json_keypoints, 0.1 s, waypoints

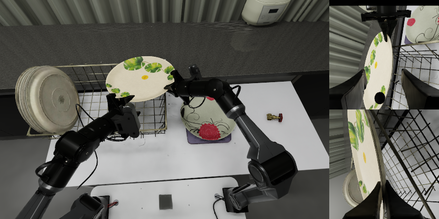R 404 -29 294, 46 67 -58, -47 -37 -80, 3. L 284 93 371, 73 -51 -45, -60 -17 -78, 55. Camera 4 5 865, 47 -3 -88, -6 -100 0
{"right": {"points": [347.9, -109.6, 363.6, 409.0, -25.1, 303.2, 398.3, -33.4, 285.0]}, "left": {"points": [196.3, 154.1, 425.1, 261.8, 87.0, 341.2, 307.0, 99.9, 400.2]}}

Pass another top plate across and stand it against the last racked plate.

{"right": {"points": [345.8, -100.6, 386.9, 410.7, -12.4, 336.7, 402.4, -18.4, 319.5]}, "left": {"points": [205.1, 148.2, 423.7, 278.2, 85.2, 343.0, 318.3, 96.0, 406.5]}}
